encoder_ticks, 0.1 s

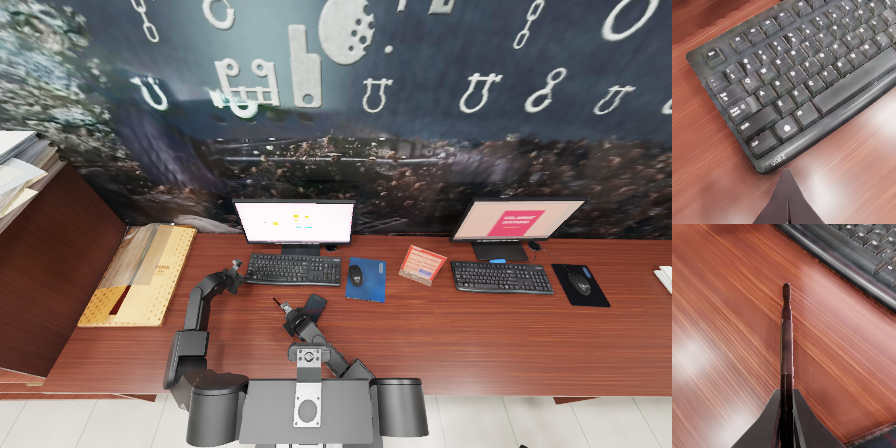R joints -7 -2 46 -96 0 -1 52, 359 127 40, 58 52 -63, 70 -71 5, 7. L joints 23 -36 -5 73 41 -43 -57, 505 334 74, 52 -41 -75, -62 -79 0, 0. Camera -57 -45 1173, 62 -2 -78, -1 -100 2
1965,2021,2568,957,2046,2040,2640,7,2307,1637,1987,2877,2518,1554,1401,0

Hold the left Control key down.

1970,2007,2569,957,2045,1998,2646,0,2308,1637,1988,2878,2518,1554,1403,0
